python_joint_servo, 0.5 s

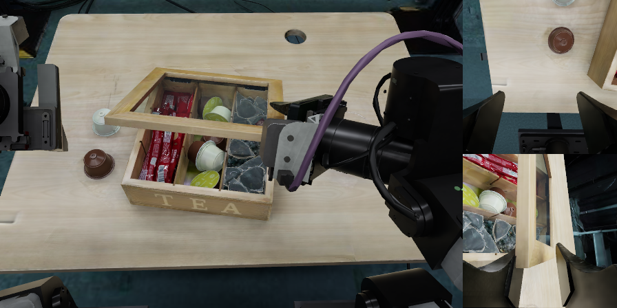R joints 8 39 24 -11 -46 -73, 239 -76 175, 51 80 -31, 64 -11 76, 36. L joints 14 62 54 -54 7 12, 227 255 153, 49 0 -87, 1 -100 0, 86. Camera -44 -5 557, 52 -3 -85, -3 -100 1
right.servo_j([0.145, 0.687, 0.414, -0.195, -0.800, -1.273])
right.gripper.move(0.036)
left.servo_j([0.251, 1.074, 0.948, -0.944, 0.120, 0.217])
left.gripper.move(0.086)

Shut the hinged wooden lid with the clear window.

right.servo_j([0.308, 0.497, 0.225, -0.261, -0.596, -1.537])
left.servo_j([0.251, 1.074, 0.948, -0.947, 0.120, 0.217])
left.gripper.move(0.087)
